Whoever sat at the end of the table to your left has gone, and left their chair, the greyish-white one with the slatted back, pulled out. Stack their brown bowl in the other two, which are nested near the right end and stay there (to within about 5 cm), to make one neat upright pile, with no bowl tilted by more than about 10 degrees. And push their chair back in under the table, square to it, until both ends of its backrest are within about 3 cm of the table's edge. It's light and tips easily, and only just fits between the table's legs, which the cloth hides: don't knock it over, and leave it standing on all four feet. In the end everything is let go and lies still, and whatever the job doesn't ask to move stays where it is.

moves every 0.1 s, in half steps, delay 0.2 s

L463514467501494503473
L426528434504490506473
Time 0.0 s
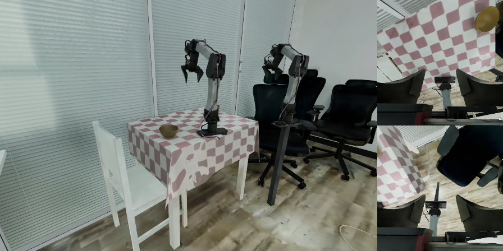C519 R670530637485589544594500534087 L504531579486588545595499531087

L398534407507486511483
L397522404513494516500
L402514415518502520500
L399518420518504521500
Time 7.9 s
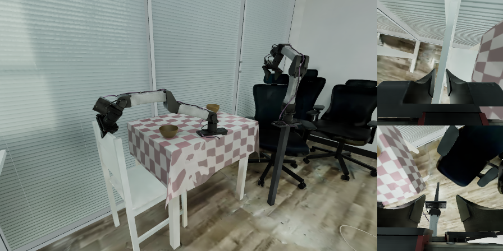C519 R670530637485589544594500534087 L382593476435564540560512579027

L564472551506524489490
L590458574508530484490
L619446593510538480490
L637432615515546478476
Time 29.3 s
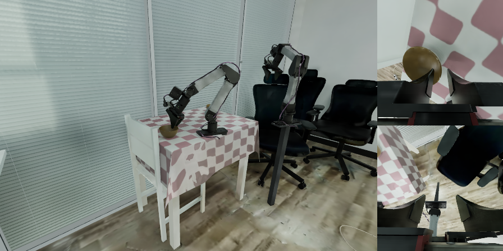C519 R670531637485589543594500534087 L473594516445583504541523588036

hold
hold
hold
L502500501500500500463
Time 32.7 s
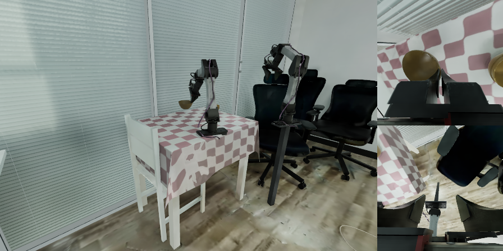C519 R670531637485589543594500534087 L506577625463582543590522537004

L629488548490512505497
L634494537490512505497
L636500525489512507497
L630502516489512507497
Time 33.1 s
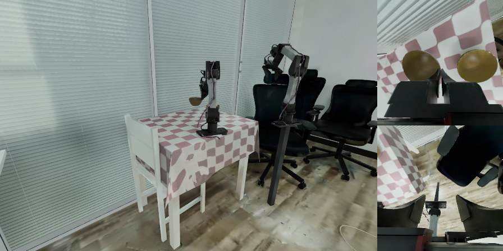C519 R670531637485589543594500534087 L529574638468582548594521527004

L627506513491510507497
L602506506491508507497
L582508503490506509497
L556508497490502509497
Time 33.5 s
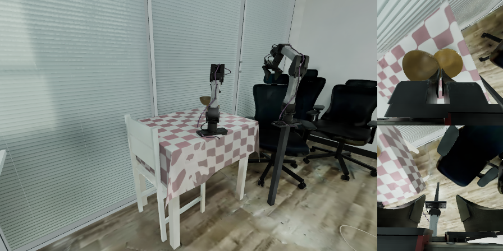C519 R670531637485589543594500534087 L553574644474582551596520517004

L540506496492500510497
L521508489490498509497
L507506486492498510497
L497506486492498510497
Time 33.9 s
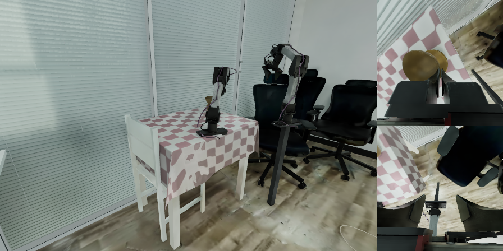C519 R670531637485589543594500534087 L564574647476582551597520513004

L494506487492498510497
L496506488492498510497
L495506490495498509497
L497508490495500507497
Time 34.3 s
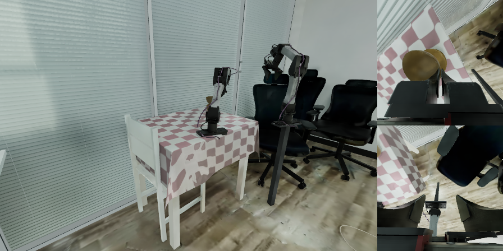C519 R670531637485589543594500534087 L564574646475583550597521513004

L499506491496500505497
L500506494
L500506496
L500504500
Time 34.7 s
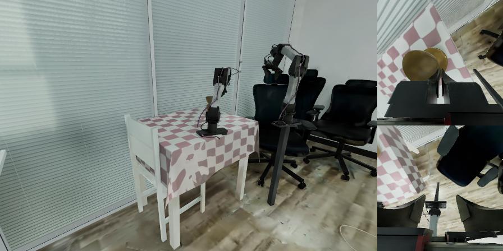C519 R670531637485589543594500534087 L564574645472583549596524513004

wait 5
L503518503
L505536504
L507550505
L510548512
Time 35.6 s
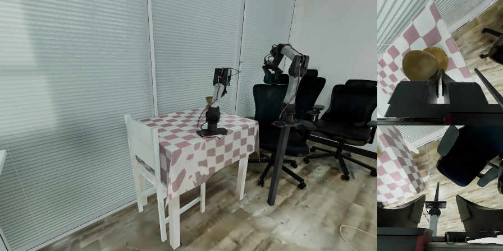C519 R670531637485589543594500534087 L564576645471583547596526513004

L514532520510500497497
L515526523512500496497
L512526519510500497497
L510526514507500498497
